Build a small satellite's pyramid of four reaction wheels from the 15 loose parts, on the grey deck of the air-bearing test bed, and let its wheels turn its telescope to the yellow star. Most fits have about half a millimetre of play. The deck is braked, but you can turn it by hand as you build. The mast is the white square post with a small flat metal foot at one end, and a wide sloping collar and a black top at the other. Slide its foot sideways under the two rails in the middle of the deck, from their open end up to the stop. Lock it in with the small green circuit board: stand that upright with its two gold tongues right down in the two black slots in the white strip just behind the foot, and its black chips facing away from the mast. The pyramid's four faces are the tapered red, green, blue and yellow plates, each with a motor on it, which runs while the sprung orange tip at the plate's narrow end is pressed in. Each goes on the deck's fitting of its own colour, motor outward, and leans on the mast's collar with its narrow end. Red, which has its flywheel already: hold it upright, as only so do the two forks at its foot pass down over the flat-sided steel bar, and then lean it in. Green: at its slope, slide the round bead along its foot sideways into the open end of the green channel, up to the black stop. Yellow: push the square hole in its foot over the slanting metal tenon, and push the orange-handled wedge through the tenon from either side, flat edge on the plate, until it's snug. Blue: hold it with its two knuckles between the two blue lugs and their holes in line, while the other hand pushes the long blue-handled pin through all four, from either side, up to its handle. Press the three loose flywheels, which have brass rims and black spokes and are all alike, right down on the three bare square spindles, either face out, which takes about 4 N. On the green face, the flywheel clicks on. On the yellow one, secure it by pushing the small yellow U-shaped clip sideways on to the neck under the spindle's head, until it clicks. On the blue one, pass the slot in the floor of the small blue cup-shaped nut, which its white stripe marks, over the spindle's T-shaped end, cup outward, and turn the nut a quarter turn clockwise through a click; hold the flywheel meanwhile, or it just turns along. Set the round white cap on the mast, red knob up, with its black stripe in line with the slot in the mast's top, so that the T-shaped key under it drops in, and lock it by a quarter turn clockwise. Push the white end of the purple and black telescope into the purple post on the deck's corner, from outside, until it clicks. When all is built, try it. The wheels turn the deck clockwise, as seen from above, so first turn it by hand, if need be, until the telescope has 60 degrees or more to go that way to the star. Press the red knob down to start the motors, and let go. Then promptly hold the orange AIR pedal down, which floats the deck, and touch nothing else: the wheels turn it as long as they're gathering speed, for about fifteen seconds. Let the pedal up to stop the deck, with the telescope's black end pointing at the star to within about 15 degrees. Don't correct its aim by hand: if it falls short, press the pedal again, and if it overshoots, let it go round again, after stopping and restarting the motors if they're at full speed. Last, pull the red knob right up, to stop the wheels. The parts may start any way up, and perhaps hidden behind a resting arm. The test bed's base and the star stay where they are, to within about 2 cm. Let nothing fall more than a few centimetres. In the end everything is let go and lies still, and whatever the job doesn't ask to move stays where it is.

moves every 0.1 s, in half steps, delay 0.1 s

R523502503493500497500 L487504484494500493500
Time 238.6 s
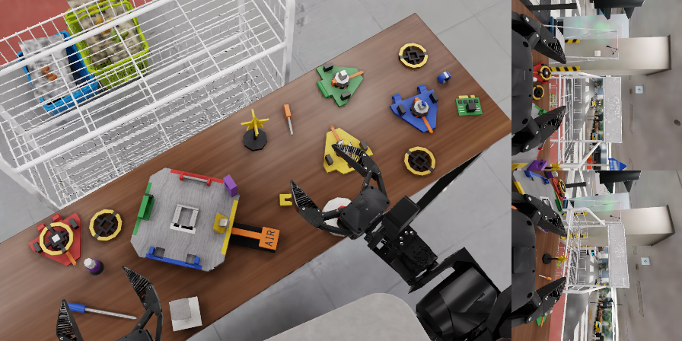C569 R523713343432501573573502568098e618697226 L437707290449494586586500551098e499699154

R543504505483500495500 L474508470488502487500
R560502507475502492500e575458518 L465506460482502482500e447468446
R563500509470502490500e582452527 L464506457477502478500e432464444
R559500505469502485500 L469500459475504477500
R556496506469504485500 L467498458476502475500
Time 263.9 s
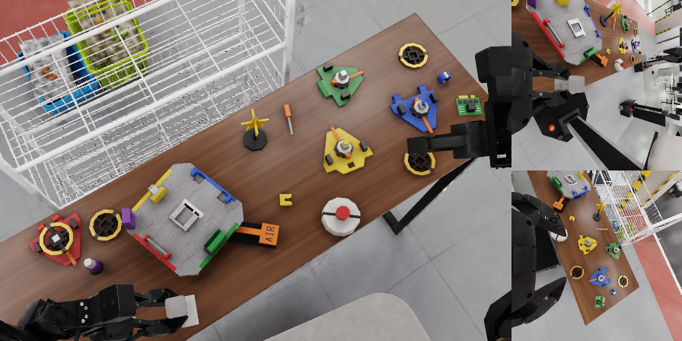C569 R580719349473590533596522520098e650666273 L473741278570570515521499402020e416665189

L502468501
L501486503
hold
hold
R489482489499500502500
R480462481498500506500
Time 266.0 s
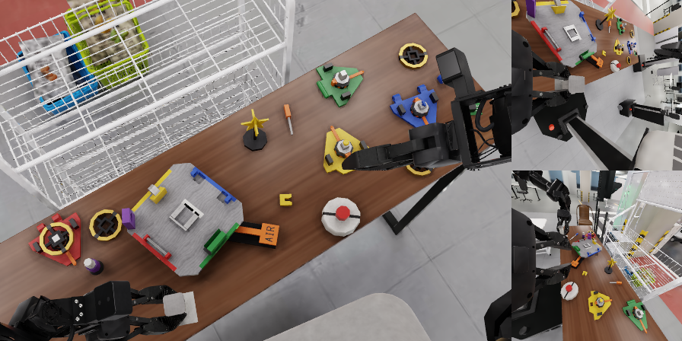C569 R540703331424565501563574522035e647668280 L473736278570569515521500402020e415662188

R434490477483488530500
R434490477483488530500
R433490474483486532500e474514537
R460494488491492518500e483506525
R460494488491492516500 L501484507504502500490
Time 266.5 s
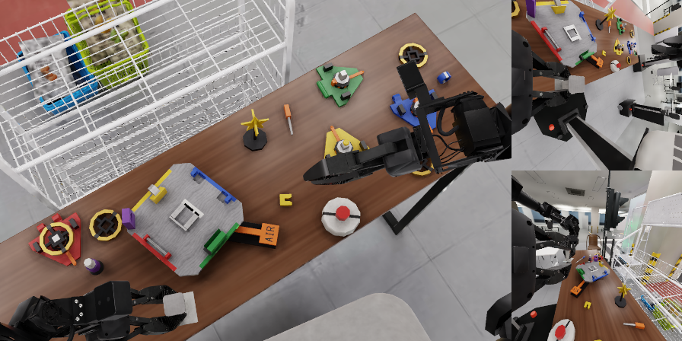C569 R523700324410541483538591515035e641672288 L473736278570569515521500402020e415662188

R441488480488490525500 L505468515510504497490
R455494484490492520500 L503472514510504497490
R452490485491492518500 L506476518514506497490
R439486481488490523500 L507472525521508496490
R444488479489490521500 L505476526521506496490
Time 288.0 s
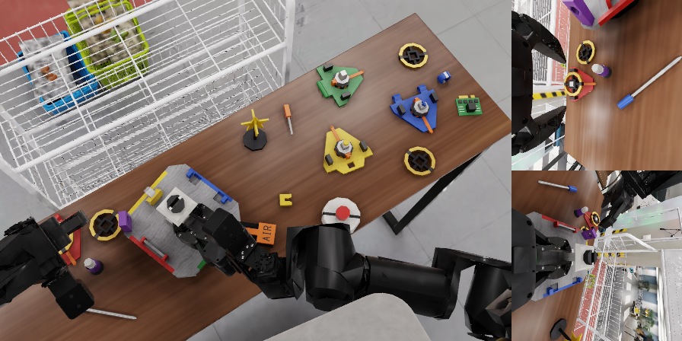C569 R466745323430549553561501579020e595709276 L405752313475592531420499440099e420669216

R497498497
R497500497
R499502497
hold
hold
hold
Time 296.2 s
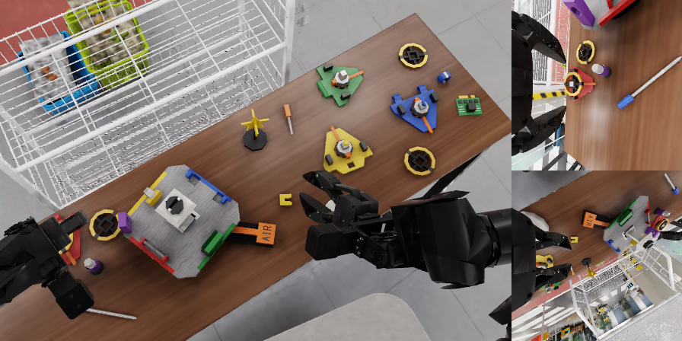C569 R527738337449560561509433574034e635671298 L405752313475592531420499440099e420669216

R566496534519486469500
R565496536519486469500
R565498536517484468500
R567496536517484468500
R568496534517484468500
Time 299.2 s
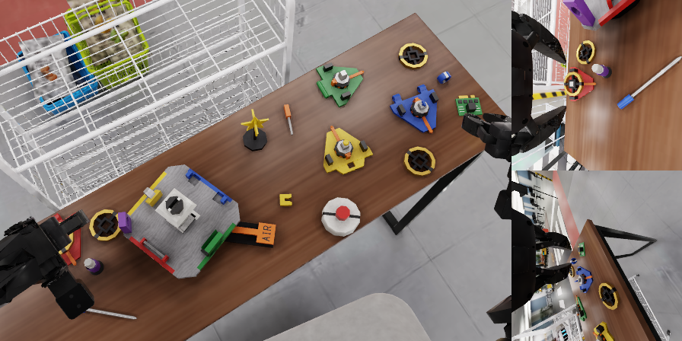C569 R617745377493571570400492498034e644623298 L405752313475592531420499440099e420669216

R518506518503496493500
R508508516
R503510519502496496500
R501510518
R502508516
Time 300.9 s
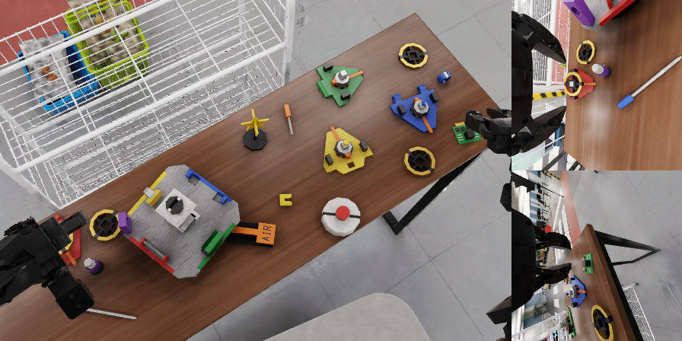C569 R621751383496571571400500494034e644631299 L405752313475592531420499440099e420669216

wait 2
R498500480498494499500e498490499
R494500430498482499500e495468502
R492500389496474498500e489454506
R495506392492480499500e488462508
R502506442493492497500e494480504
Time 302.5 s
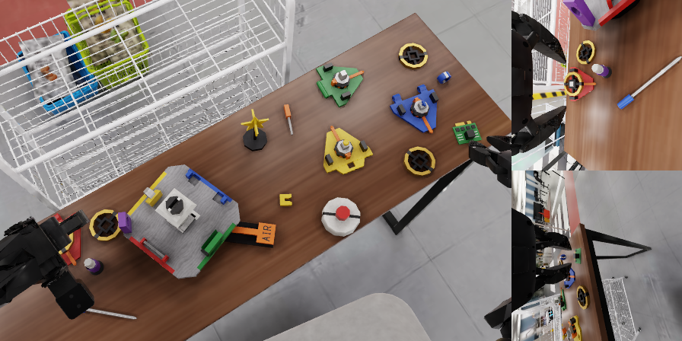C569 R619751365485573567402500479034e643625299 L405752313475592531420499440099e420669216

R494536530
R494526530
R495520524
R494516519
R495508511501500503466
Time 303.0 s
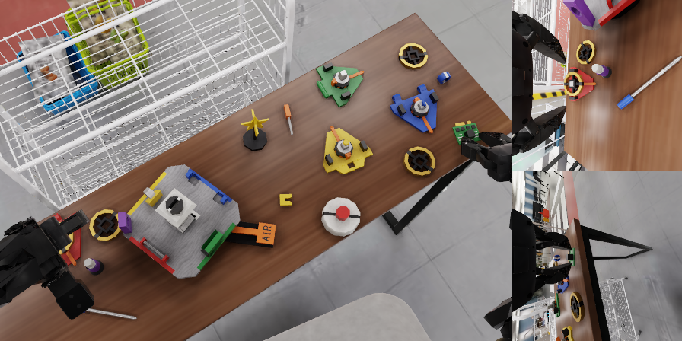C569 R618759371486573567402500479034e644633299 L405752313475592531420499440099e420669216

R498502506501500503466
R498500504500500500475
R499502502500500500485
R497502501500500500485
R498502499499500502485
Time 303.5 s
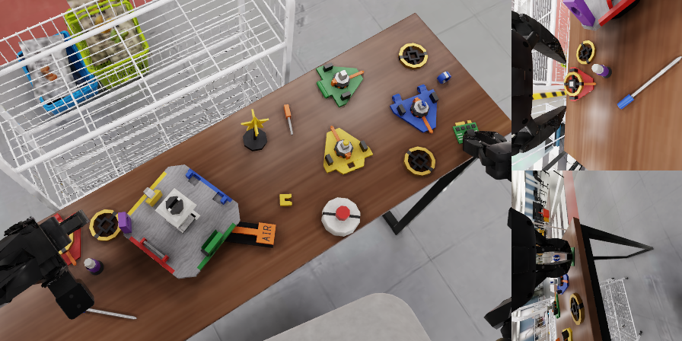C569 R618759372485572567402500479016e644634299 L405752313475592531420499440099e420669216

R498484499
R500466500
R501454503
R500454500
R498474499
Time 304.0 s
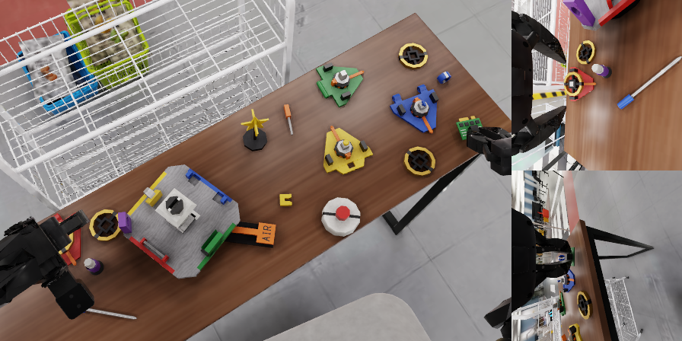C569 R618753372485573567402499479016e643628299 L405752313475592531420499440099e420669216

R498490499
hold
hold
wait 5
R502500505500502500490e500502500
R504498512498510499490e501502498
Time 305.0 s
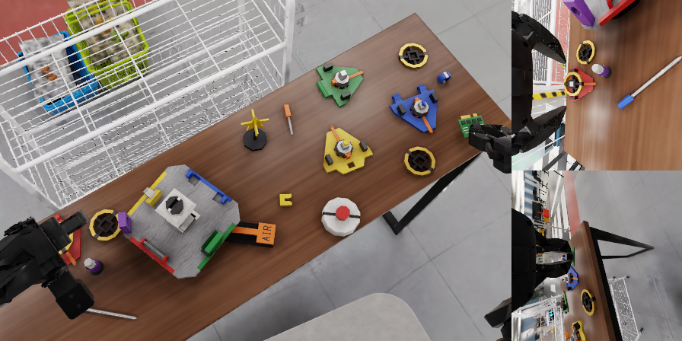C569 R618750372485573567402499479016e643625299 L405752313475592531420499440099e420669216

R504496523493520501490e504500495
R490492529489526506490e505500493
R475484529485528509490e506500492
R455478520479530513490e506498490
R430466512477526519490e506500490
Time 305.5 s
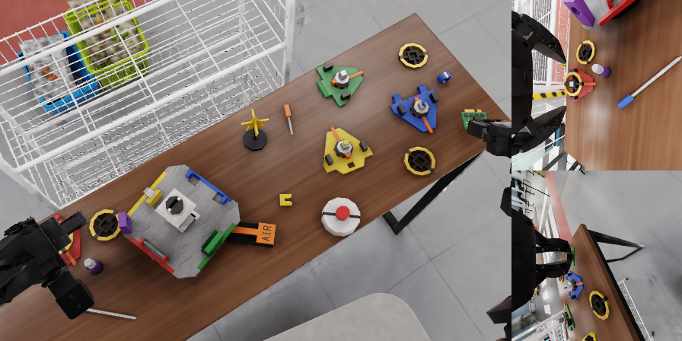C569 R618750376497580560400495501016e644624298 L405752313475592531420499440099e420669216

R400452500474520522490e507500488
R379438485470512526490e507500488
R361418475472502532490e507500488
R360404466474496531490e507500488
R364394457478488528490e506502490
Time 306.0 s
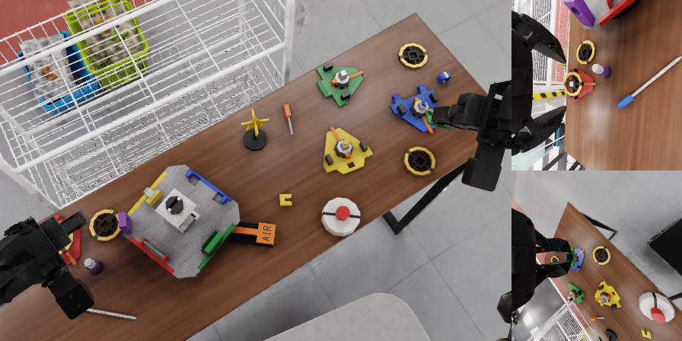C569 R592736370486592536404478519016e646624295 L405752313475592531420499440099e420669216

R376392454483482525490e506504492
R400402459486482523490e505504493
R427422468491484516490e503504497
R457450483498490510490e502502496
R481478492500496504490e501500498
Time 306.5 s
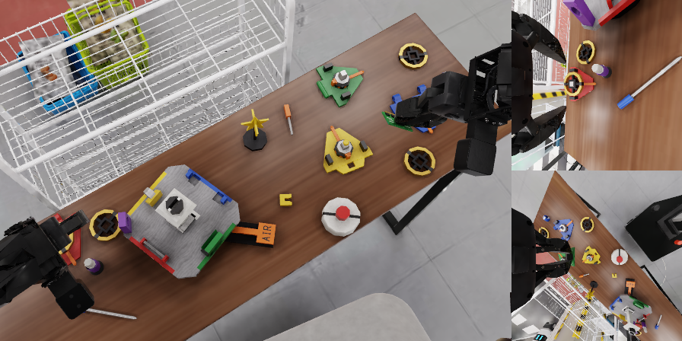C569 R567714358465592519408463511016e647624293 L405752313475592531420499440099e420669216

R495496496
hold
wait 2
R478500495493502501490
R455498488485504505490
R434498486480504507490
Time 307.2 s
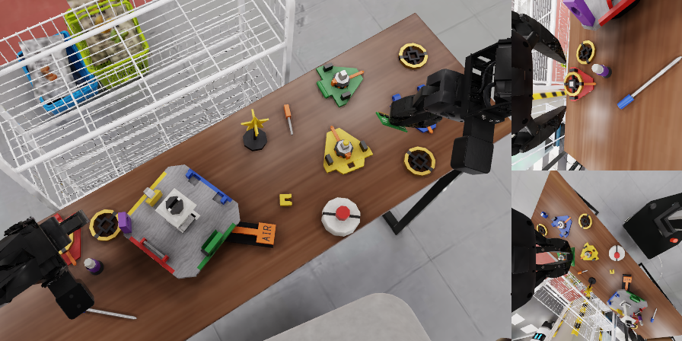C569 R563712357464592516409462513016e646626295 L405752313475592531420499440098e420669216

R431498485478506506490
R434498486480506507490
R434498488480506507490
R428498486478508506490
R426498485478506506490
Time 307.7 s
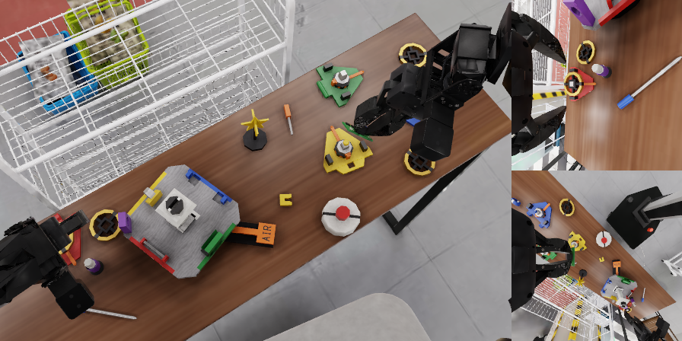C569 R547712352460592499411462526016e640639304 L405752313475592531420499440098e420669216

R426498485478506506490
R426498485477506504490
R425498482477506504490
R424498484477506504490
R427502483477506504490
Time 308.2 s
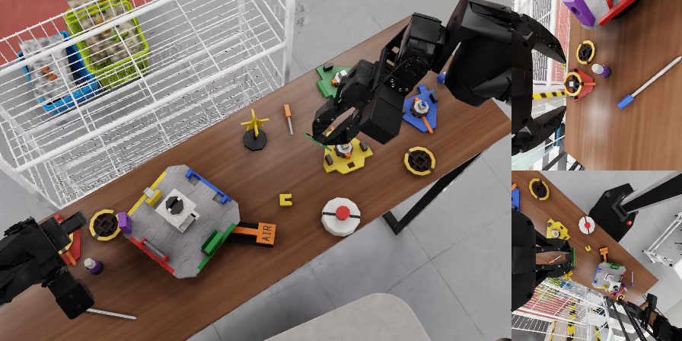C569 R529712347457589483414466539016e629653313 L405752313475592531420499440098e420669216

R425502482477506504490
R427502483478504502490
R425502482478504500490
R425504482478506500490
R426506480478504500490
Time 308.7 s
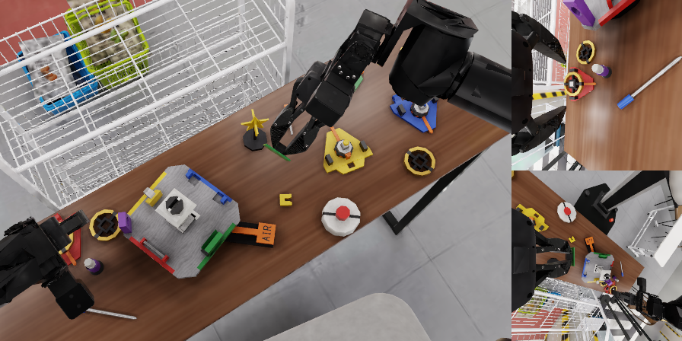C569 R511713343455583467417474549016e614662319 L405752313475592531420499440098e420669216

R428508481478504500490
R426508480478504500490
R428514481481504499490
R430518482482502497490
R431520483482502497490
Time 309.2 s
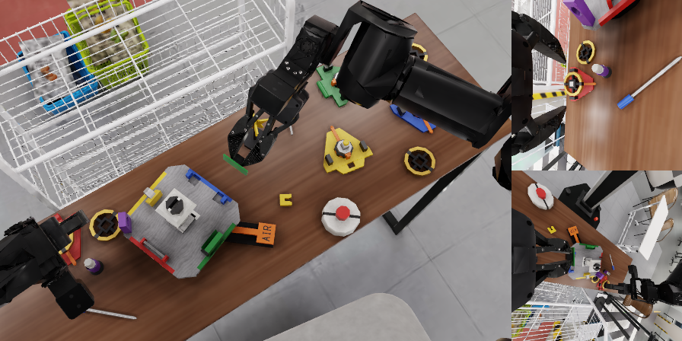C569 R493716338454576454418485556016e596669322 L405752313475592531420499440098e420669216

R438532483484502498490
R446544484484502498490
R450552484484502498490
R456552480486502498490
R469548476488502497490
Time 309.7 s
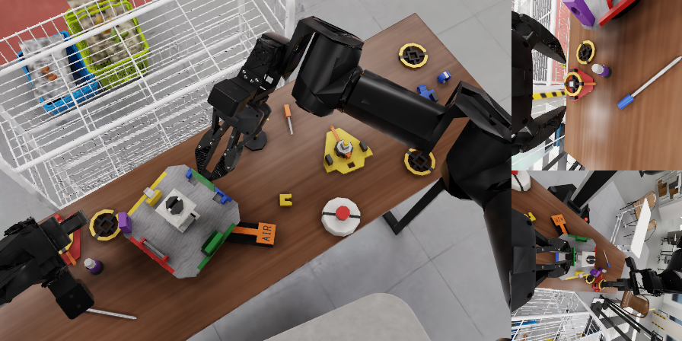C569 R479725334455570444419495559016e580673321 L405752313475592531420499440098e420669216

R476542479490502498490
R481534483492502499490
R486524488
R488516487
R487512484
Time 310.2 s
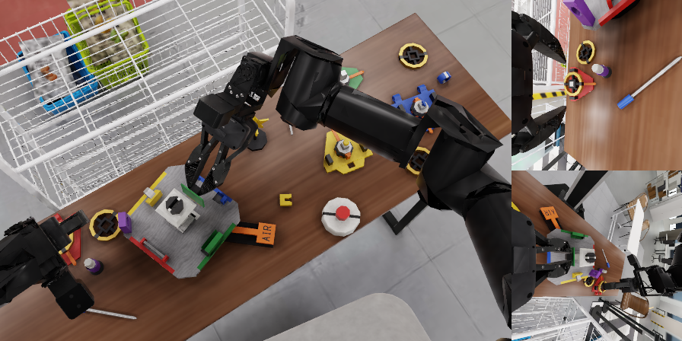C569 R474733330455567441420499560016e572676319 L405752313475592531420499440098e420669216

R487512484
R489510485e491496501
R490510487e491496501
R493510491
R490508492
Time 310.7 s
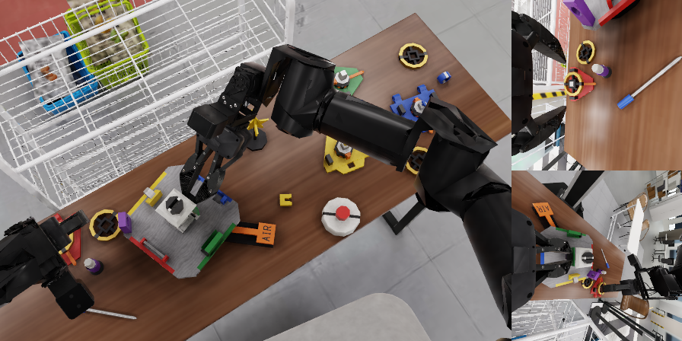C569 R471736327455566440420500560016e571677318 L405752313475592531420499440098e420669216

R493506491498498499490
R496504494
hold
hold
hold
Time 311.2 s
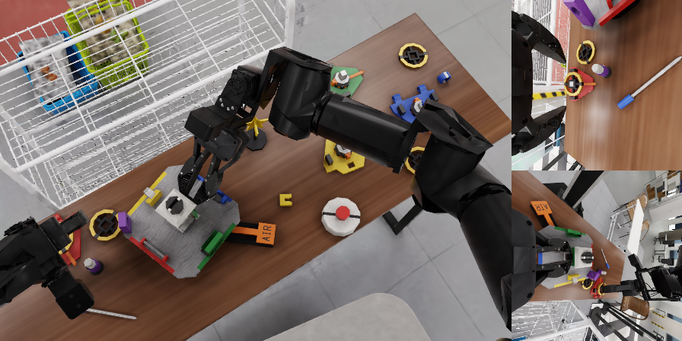C569 R471737326455566440420500560016e570677318 L405752313475592531420499440098e420669216

hold
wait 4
R500500500503500499490
R499500502
R500500504505500498490
R502502505
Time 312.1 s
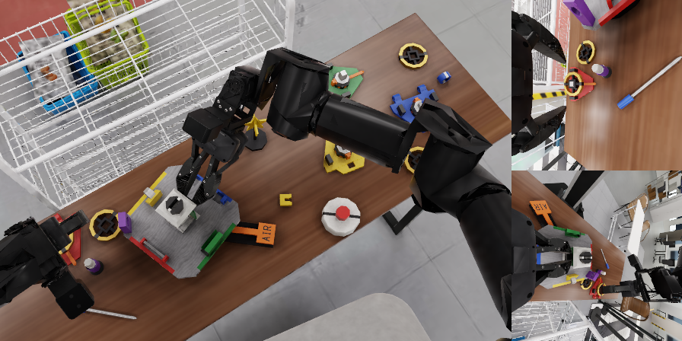C569 R470737325456567440419500559016e570677318 L405752313475592531420499440098e420669216

R499500502503500497490
hold
hold
hold
hold
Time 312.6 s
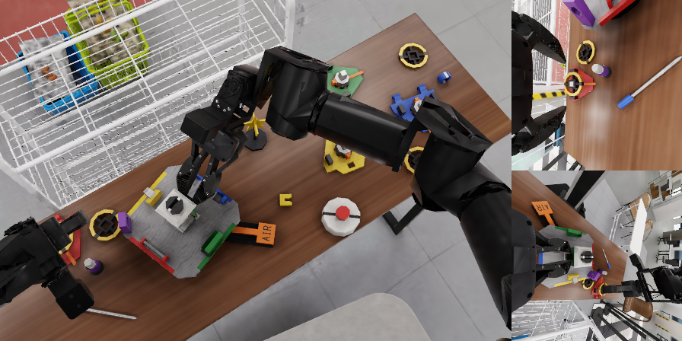C569 R470737326457569441419500559016e570676319 L405752313475592531420499440098e420669216

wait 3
R502504501
R501506503499502502490
R502508501
R504512502
R502510501
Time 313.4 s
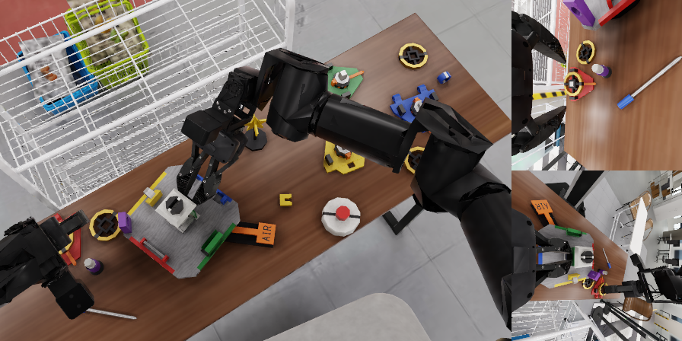C569 R470738326456569442420500560016e570677318 L405752313475592531420499440098e420669216

R500510500
R499508497
R499510497
R499510497
R501512498
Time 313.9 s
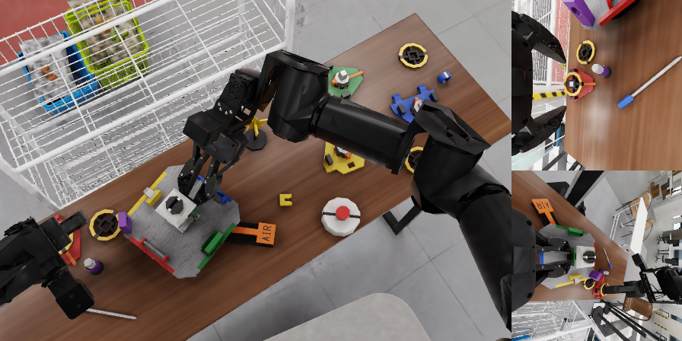C569 R470740326456568442420500560016e570677318 L405752313475592531420499440098e420669216

R501508498
R501504498
hold
hold
R500502500500500500514 L498520504501500498500
R500502500500500500512 L496542509500500496500
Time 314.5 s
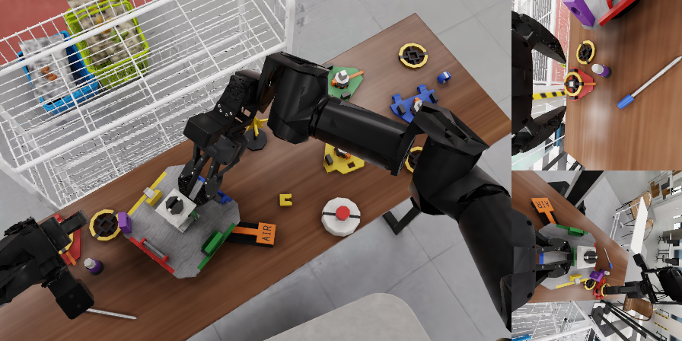C569 R470741326456568442420500560016e570677318 L405752314476592532420500440098e420669216

R504494506500500500510 L493548506
R510484513500500500505 L491538505
R519464527 L491528505
R525450538 L494524504
R531446545502502496496 L495514502500500500476
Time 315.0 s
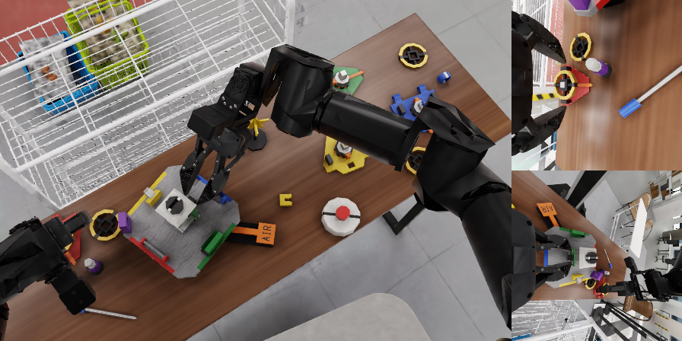C569 R473737329456568441420500560026e571676319 L404761316477592531420501440098e422671220

R536448545504502495500 L498504499500500500476
R536446545505502493500 L498500499500500500479
R546468547506504490500 L498488499500500500485
R553488550510506487500 L498476499500500500485
R559502550511506485500 L497466503502500501485
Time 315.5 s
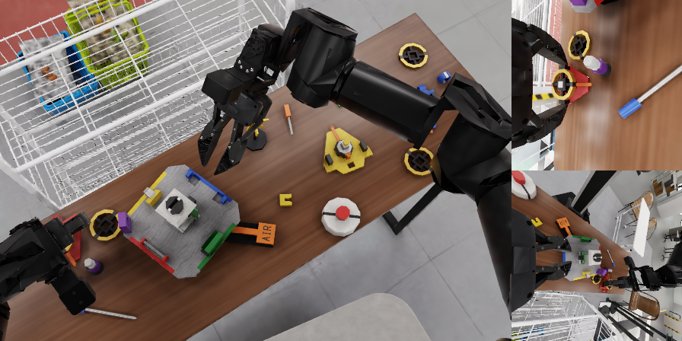C569 R483727340460574445422503562023e577669323 L404761316478592531420501440090e423671221

R539500531506504490500 L498474506
R539498531507506488500e521474511 L498468504
R551500538511506485500e527468513 L497454501
R559500550514508482500 L495442507
R538500533509504489500 L496460505
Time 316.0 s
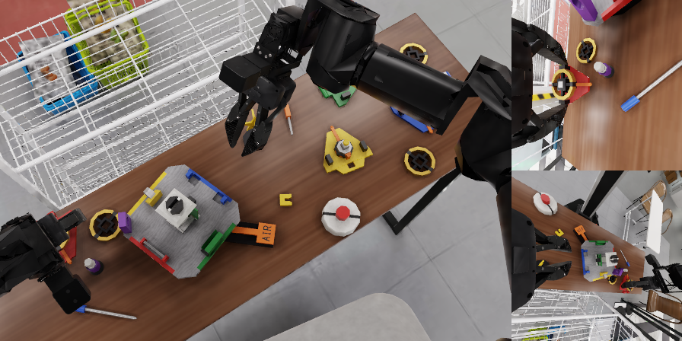C569 R496728350467582454426508567023e583664326 L404753316477592531420501440090e421668219

R537498530507504488500 L498462504
R552500541512508481500 L497454501
R560498548515510480500 L497440507
R557498545516510483500 L496448505e488472497
R559500546517510481500e523466507 L497458503e490474498
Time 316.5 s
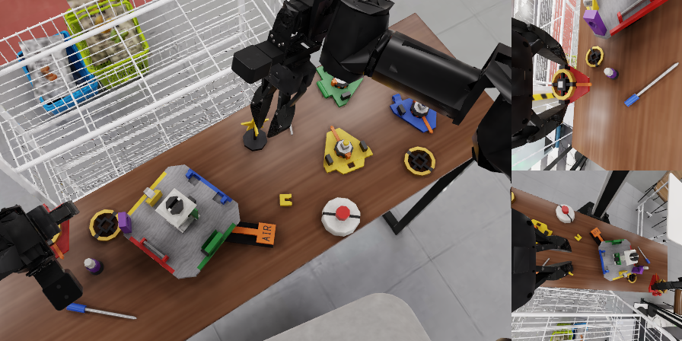C569 R508729360477591465432511573023e588660327 L404743316478592531420501440090e419665218

R555500544515510480500e519466508 L496466500
R556498547517510481500 L499478502
R559498546516510483500 L499490502
R558500543516510483500 L497494501
R557502545515510485500 L497496501
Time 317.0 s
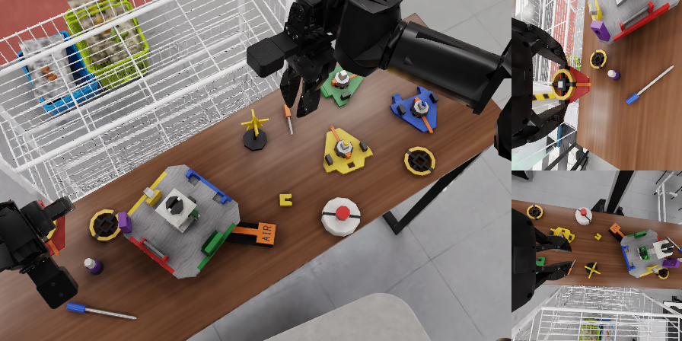C569 R523730372491598480441511580023e593654328 L404738316477592531420501440090e418662218

R557502545515508485500 L497496501
R561502547517510485500 L497496501
R536500528510506491500 L497496501
R538504529510506491500e508484501 L499496502
R549508539513508488500e508484501
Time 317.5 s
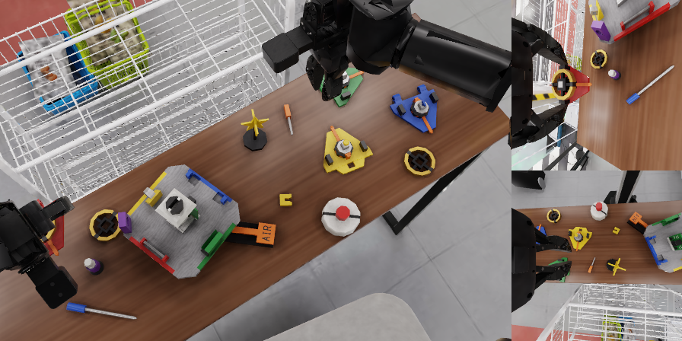C569 R535731381501600493448507585023e596652328 L404737316477592532420501440090e418662218

R563508547514510486500
R539504531509506493500
R533520524507506494500
R531534524509504493500
R531540519507504492500
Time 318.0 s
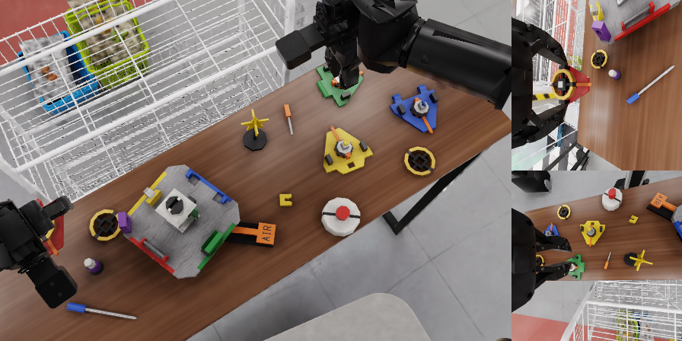C569 R546734390509600503454502589023e597651328 L404737316477592532420501440090e418662218

R523532514504504495500
R515520511
R509518504501502498500
R506520502
R504520502
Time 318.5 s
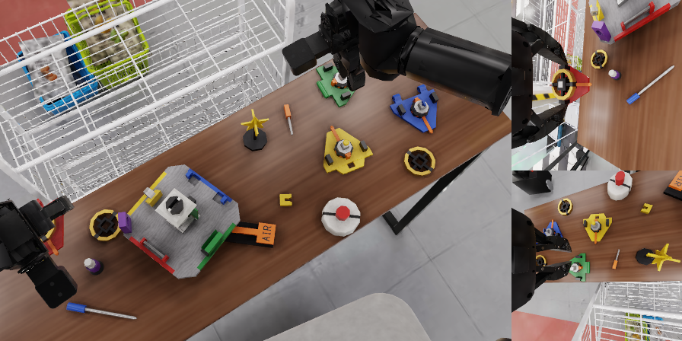C569 R550741393512599506456500590023e597653328 L404737316477592532420501440090e418662218

R504518502
R502516501501500498500
R502516501
R504516502
R504512502
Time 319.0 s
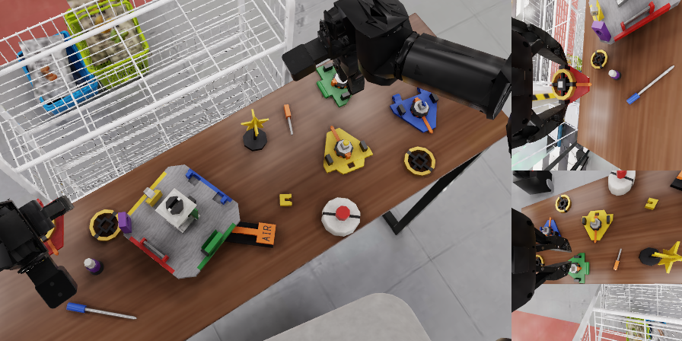C569 R551745394513599506456500590023e595655328 L404737316477592532420501440090e418662218

R503506499
hold
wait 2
L503482499501498498490
L507462499504494495490
L518462499511486489490
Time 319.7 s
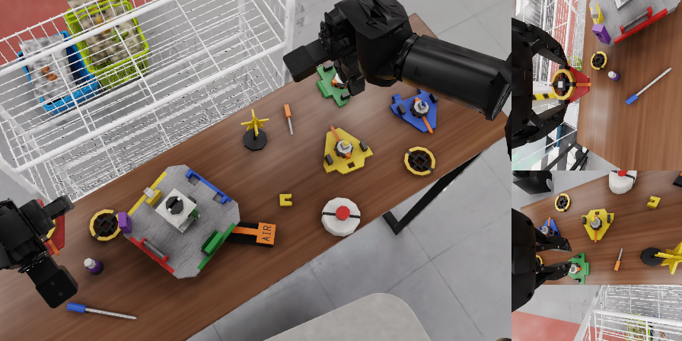C569 R552746394513599506456501590023e595655327 L405735316478592532421502439090e417662217

L529474497516480483490
L538490492516478476490
L536496491516476476490
L534498490514476476490
L538500492513478473490
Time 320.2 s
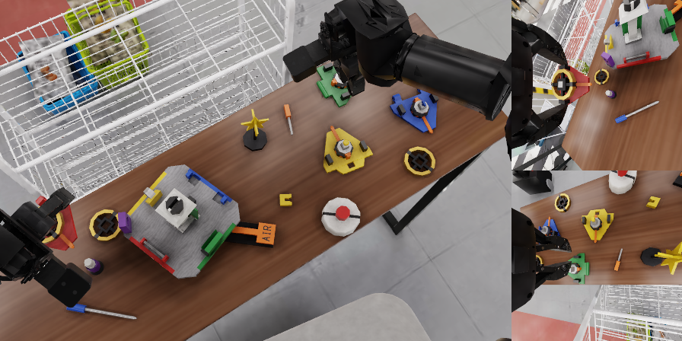C569 R552746394513599506456501590023e595655327 L412729315487590541436524427090e416663206

L533498494515478474490
L531498493513478473490
L530500491511478472490
L528498494511478472490
L528500494511478472490
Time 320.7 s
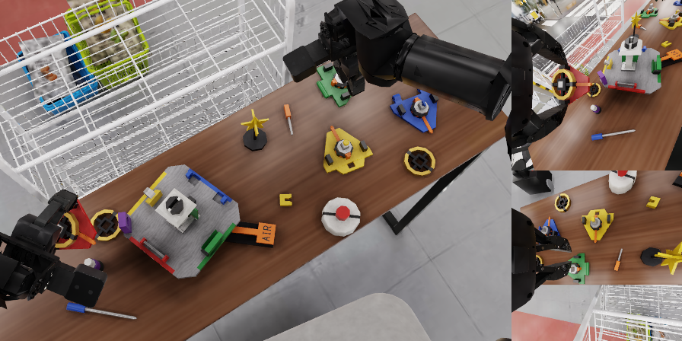C569 R552746394513599506456501590023e595656327 L421728314500586551461547421090e416666196

L528498494510478470490
L527500492508480469490e500492470
L524498495510480471490e499492471
L523500492508480471490
L527500492507480468490
